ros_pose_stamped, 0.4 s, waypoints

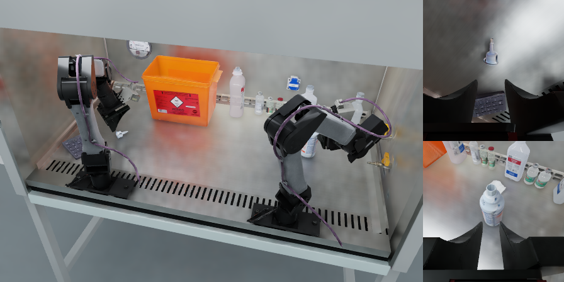R 280 -398 142, 84 48 -25, 50 -87 -1, 29. L 250 386 67, 17 -18 -97, -68 -74 2, 47. Camera -741 -257 907, 75 18 -64, 24 -97 0
right_pose: {position: {x: 0.2796, y: -0.3980, z: 0.1416}, orientation: {x: -0.766, y: -0.199, z: -0.589, w: 0.162}}
right_gripper: {position: 0.0286}
left_pose: {position: {x: 0.2495, y: 0.3860, z: 0.0667}, orientation: {x: 0.925, y: -0.360, z: 0.115, w: 0.053}}
left_gripper: {position: 0.0474}

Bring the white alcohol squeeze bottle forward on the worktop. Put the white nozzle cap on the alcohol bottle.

right_pose: {position: {x: 0.3279, y: -0.3728, z: 0.0949}, orientation: {x: -0.725, y: -0.187, z: -0.640, w: 0.172}}
right_gripper: {position: 0.0862}
left_pose: {position: {x: 0.2651, y: 0.3729, z: 0.0203}, orientation: {x: 0.921, y: -0.369, z: 0.115, w: 0.053}}
left_gripper: {position: 0.0475}
